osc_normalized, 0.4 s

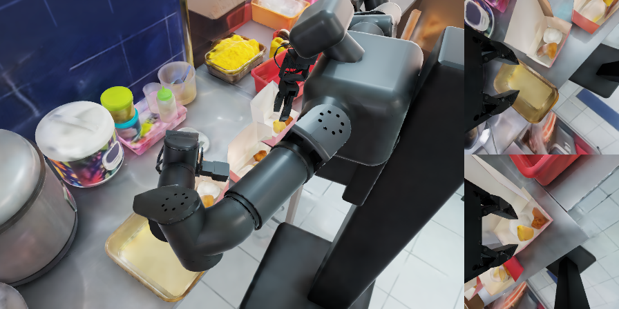R 243 -305 99, 8 26 -96, -64 76 15, 66. L 327 306 207, 12 15 -98, -48 87 7, 67. Camera -77 706 1132, 30 -55 -78, -88 -47 0

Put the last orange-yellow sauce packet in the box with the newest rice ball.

[-0.068, 0.005, 0.130, 0.000, 0.000, 0.000, -0.30, 0.000, 0.000, 0.000, 0.000, 0.000, 0.000, -0.31]
